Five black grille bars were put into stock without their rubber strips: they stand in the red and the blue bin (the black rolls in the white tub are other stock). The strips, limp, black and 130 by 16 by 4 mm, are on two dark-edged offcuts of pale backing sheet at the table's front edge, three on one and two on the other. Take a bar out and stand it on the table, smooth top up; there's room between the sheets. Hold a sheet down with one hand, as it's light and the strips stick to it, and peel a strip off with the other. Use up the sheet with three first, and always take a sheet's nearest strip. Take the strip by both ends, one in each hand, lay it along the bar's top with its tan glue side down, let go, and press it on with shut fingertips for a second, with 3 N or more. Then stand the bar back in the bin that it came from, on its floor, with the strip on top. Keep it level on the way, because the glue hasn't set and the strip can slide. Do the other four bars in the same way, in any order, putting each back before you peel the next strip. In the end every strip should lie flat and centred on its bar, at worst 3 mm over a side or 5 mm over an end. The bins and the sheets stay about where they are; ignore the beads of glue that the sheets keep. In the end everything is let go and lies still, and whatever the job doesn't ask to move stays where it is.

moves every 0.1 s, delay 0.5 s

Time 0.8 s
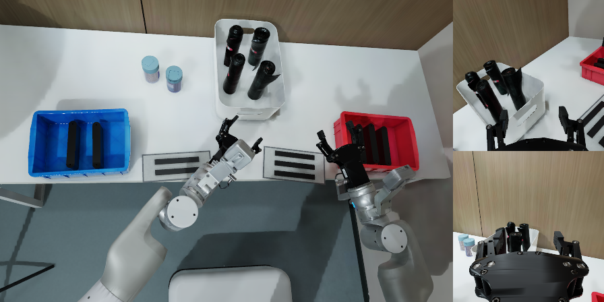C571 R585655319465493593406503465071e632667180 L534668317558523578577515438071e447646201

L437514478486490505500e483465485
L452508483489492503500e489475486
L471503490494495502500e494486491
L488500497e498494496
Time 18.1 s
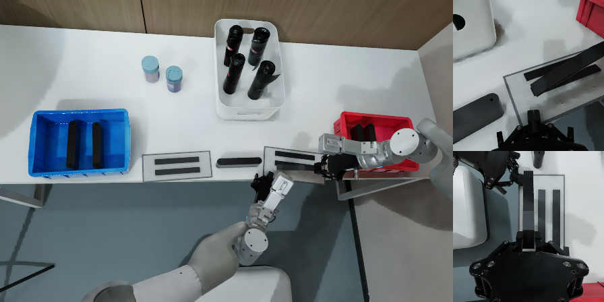C571 R592699304459591502493500400015e651604238 L564718304535546581592500460000e475653218

hold
hold
hold
hold
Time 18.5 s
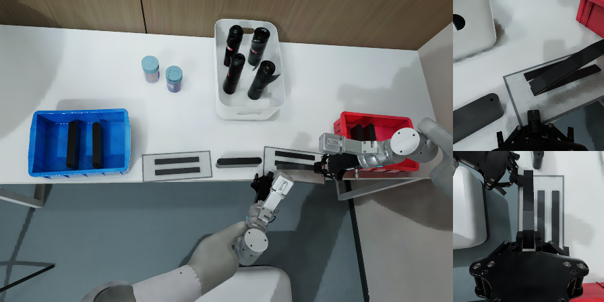C571 R592698304459591503494500400015e651604238 L564718304535546581592500460000e475653218

R500499500 L499497502
R500497500 L499492505
R499495500500500503500 L494480501
R499494501500500506500 L490467497
R493497502500500505500 L484466500501506499500
R487500502500499503500 L480471503501512499500
R475501503500497502500 L468478509502517500532
R469502504500497501500 L467483510502521500532
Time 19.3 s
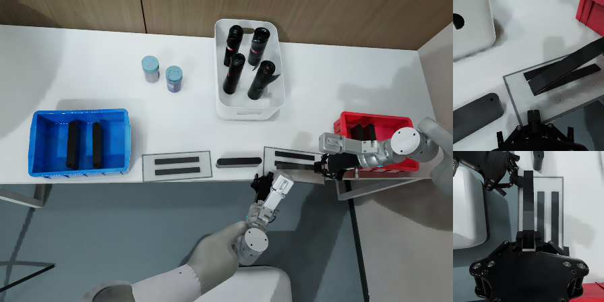C571 R591697304457590503494500400015e651604238 L563717303535548580592500460000e472652218

R466503504500497500500 L461486514502522502525
R467503504500497500500 L463485515502522501507
R467503505500497500500 L463484516503522501500
R467503505500497500500 L464485515503522501500
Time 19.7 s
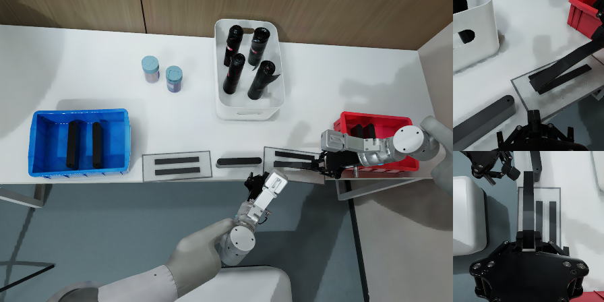C571 R586695306453588502495500400015e649605239 L556708301550548572583498444006e459644218

R467503504499496500500 L464486515502522501500
R467503504499496500500 L465486514502522501500
R467503505500497500500 L467486515503523501500
R467503504500497501500 L469487514502523501500
